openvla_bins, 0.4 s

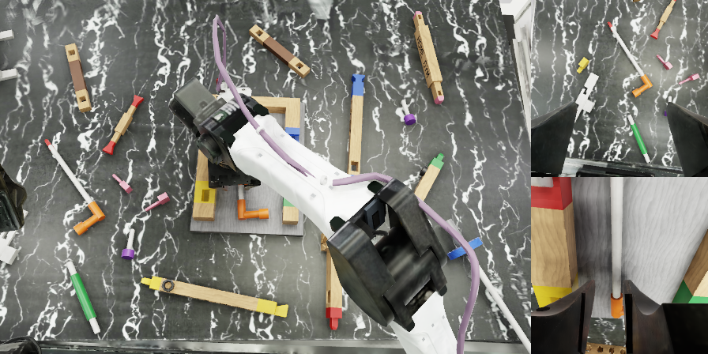R -51 6 811, -1 10 100, 100 -5 2, 27. L -359 22 588, -7 -49 87, 99 -13 0, 90. Camera 803, 2 -34 -94

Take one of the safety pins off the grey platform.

128 128 128 128 128 128 75 128 128 128 128 128 128 255
